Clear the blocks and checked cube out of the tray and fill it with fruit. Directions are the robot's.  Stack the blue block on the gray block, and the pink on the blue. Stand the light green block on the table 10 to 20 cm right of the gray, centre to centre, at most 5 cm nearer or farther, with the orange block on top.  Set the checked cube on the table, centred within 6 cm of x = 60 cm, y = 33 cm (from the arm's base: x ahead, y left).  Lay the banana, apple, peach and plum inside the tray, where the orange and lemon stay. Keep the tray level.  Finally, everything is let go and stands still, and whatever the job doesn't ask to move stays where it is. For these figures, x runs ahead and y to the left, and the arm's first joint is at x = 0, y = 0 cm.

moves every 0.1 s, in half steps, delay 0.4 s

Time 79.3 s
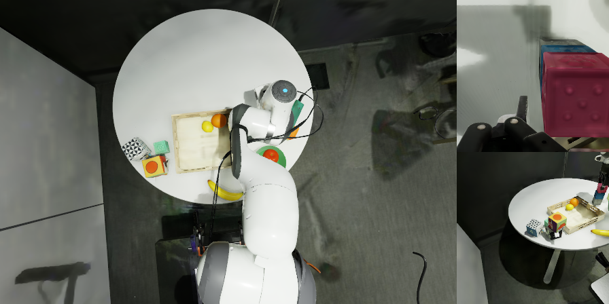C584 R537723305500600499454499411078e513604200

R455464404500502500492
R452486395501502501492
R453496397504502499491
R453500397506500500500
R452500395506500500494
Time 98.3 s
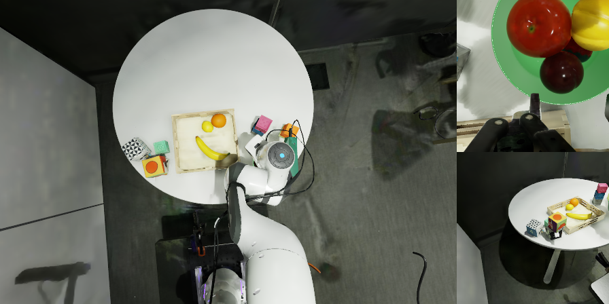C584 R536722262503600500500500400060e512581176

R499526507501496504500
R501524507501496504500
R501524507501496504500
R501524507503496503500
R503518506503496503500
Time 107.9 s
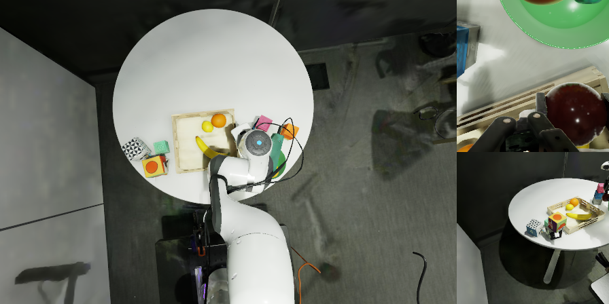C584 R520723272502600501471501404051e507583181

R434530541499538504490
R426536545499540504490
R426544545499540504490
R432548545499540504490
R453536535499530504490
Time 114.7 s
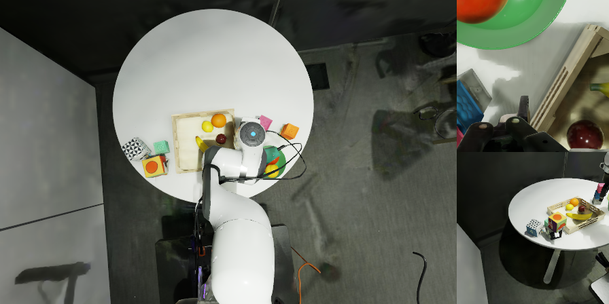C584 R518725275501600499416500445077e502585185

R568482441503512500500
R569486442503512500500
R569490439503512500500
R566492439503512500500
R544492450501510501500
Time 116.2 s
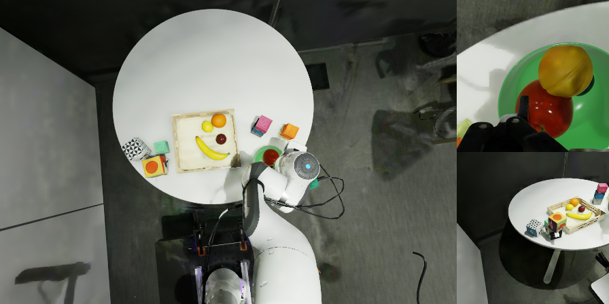C584 R551725256500600500407500463077e511581178

R496520496
R496514499
R496508499
R496504499
R494502500
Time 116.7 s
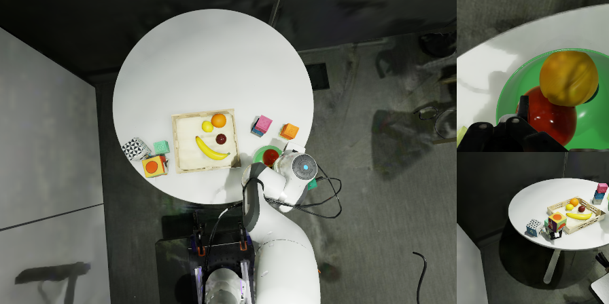C584 R552729255501600499407500463077e512583180

R494500500
R496500499
hold
hold
hold
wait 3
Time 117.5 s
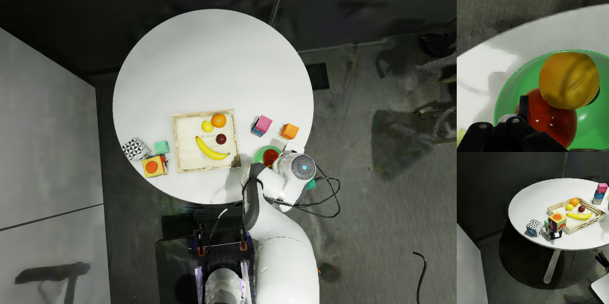C584 R551730255500600500407500463077e512584181

hold
hold
R500514500501502499495
R500528503501502499495
R499546501
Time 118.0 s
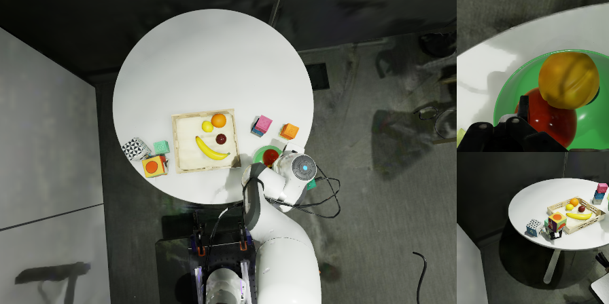C584 R551730255500600500407500463077e513584181

R499558501
R500560500
R501556501
R503542506
R504528510
R506516511
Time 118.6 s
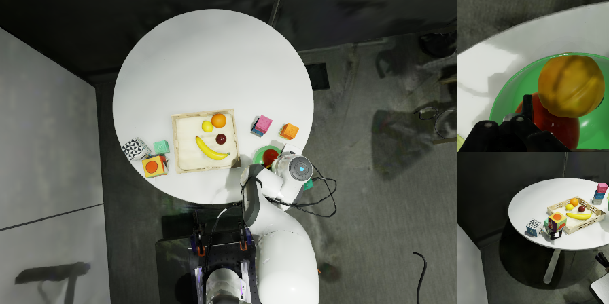C584 R551735255500600501407501463071e514586183

R506510511
R504506510500500500460
R504504510500500500460
R503504508500500500460
R503504508500500500460
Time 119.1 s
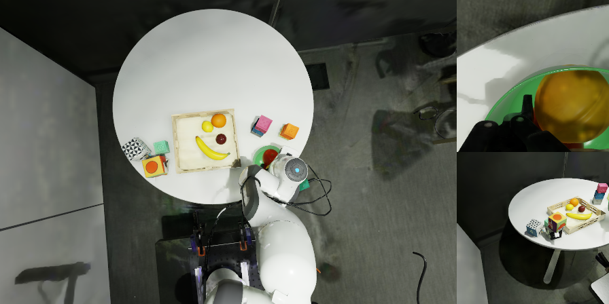C584 R551742254500600500407501463071e516590187

R503504508500500500460
R503504508500500500460
R504504507500500500460
R504504507
R503504506
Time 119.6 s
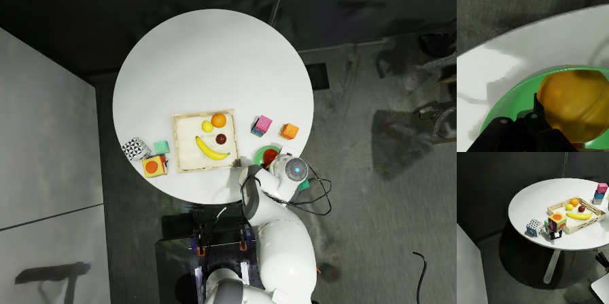C584 R551743254501600500407501463054e516590187

R501504504
R501504501
R492478492496496501490
R483450480493492504490
R465420482493480504490
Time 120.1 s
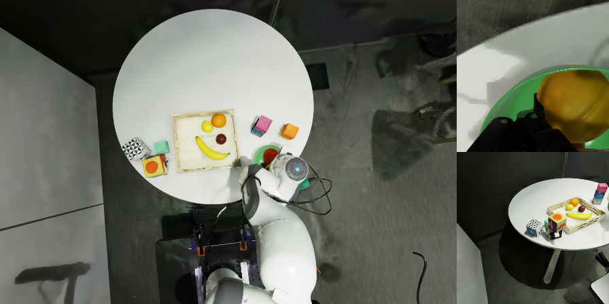C584 R551743255501600501407501463054e516590187

R449394486494470503490
R432394489496466501490
R421406483494464500490
R412428477493464499490
R408446476493464499490
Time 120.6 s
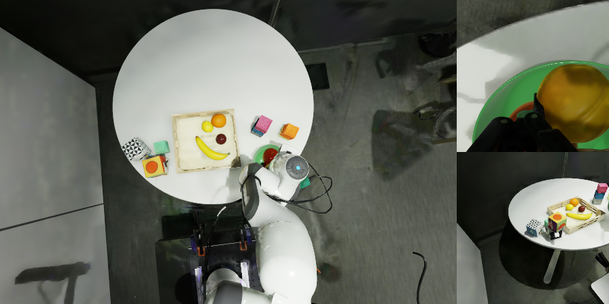C584 R549739256499600500409499459054e515589186

R409460480494466497490
R412468483496466496490
R414476487496466496490
R417480490497466494490
R418484494499466496490
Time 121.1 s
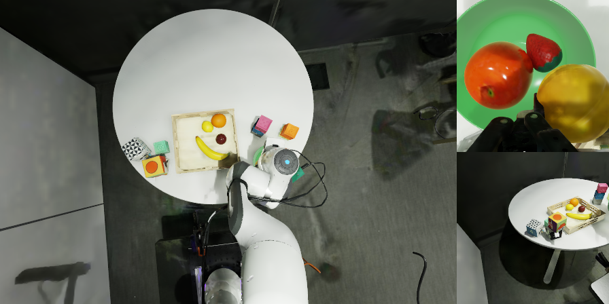C584 R535727260498600501420499440054e509582179

R419486496500466494490
R419488496500466494490
R419490496500466494490
R418494497500466494490
R419498499500466494490
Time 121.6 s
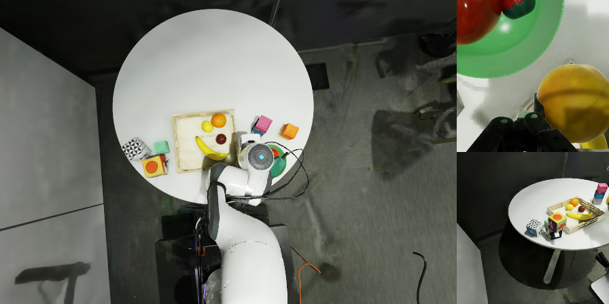C584 R517726263498600501434499425054e504580178

R419502501500466494490
R419506504500466494490
R421512509500466494490
R422516513500466494490
R422518516500466494490
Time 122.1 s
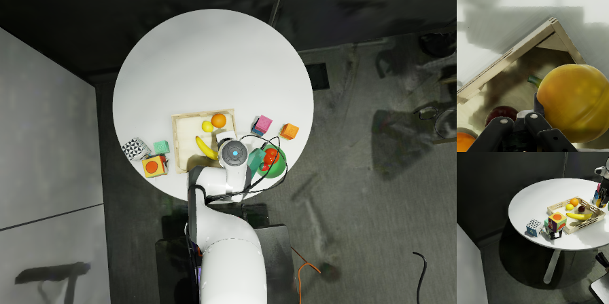C584 R500726264497600500451499413054e500581179

R422522518501466496490
R422524518501464496490
R424526520501464496490
R424528520501466496490
R422530521501466496490
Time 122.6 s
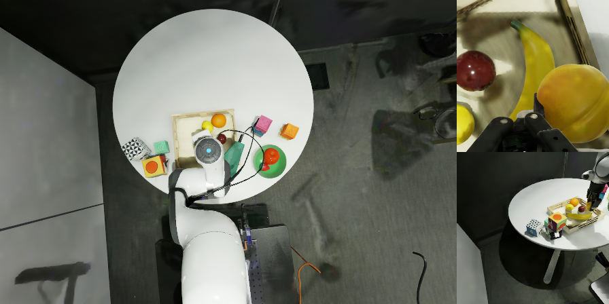C584 R483728266498600500470499405054e496582182

R424534523501466496490
R426536523503466494490
R451528518501474493490
R460532517501478493490
R469534517501478496490
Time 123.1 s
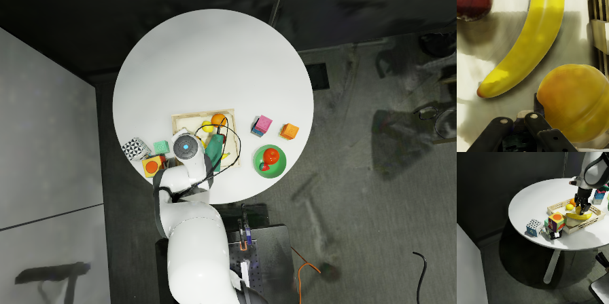C584 R467732269497600500491499400054e492587187

R473534516501480496490
R480528514501484496490
R489528511503488494490
R496524510503492494490
R501524507503494494490
